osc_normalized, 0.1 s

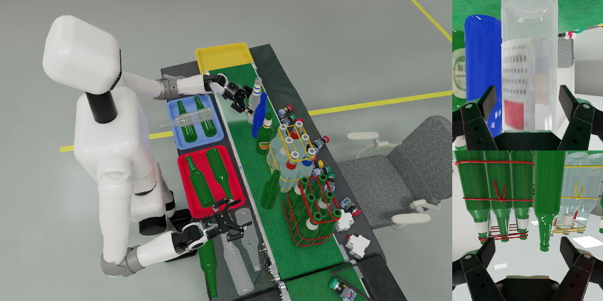R 387 -304 230, 98 20 0, -20 98 0, 88. L 576 210 171, 74 -58 -34, 62 79 0, 80. Camera 227 -661 1215, 13 53 -84, 97 -23 0

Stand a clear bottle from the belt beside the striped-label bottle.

[0.000, 0.000, 0.000, 0.000, 0.000, 0.000, -1.00, -0.022, 0.022, 0.010, -0.004, -0.007, 0.004, -0.82]
